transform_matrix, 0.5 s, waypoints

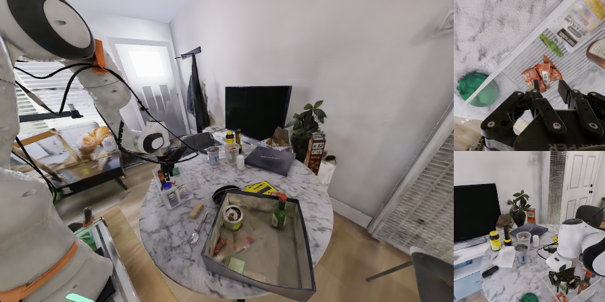R 405 270 77, -4 7 -100, -86 -51 0, 37. Camera 156 -430 567, 66 59 -47, 63 -77 -8
matrix: 0.508 -0.861 -0.039 0.405 -0.857 -0.509 0.074 0.270 -0.083 -0.005 -0.997 0.077; gripper: 0.037

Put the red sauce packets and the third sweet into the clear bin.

matrix: -0.114 -0.993 0.003 0.415 -0.992 0.114 0.055 0.218 -0.055 0.003 -0.998 0.178
